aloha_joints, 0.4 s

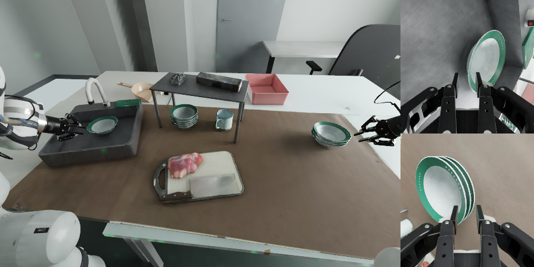R joints -16 10 -15 -121 50 131 -17, 572 -617 104, 42 38 -82, -60 -56 -57, 29. L joints 9 8 27 -129 -72 134 28, 523 697 81, 63 -30 -72, 65 -30 70, 30. Camera -73 3 623, 75 11 -65, 12 -99 -2
[0.155, 0.145, 0.464, -2.257, -1.258, 2.339, 0.481, 0.34, -0.281, 0.178, -0.261, -2.120, 0.879, 2.284, -0.297, 0.34]

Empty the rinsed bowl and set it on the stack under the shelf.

[0.138, 0.135, 0.474, -2.267, -1.254, 2.347, 0.475, 0.34, -0.281, 0.169, -0.262, -2.128, 0.878, 2.281, -0.296, 0.34]
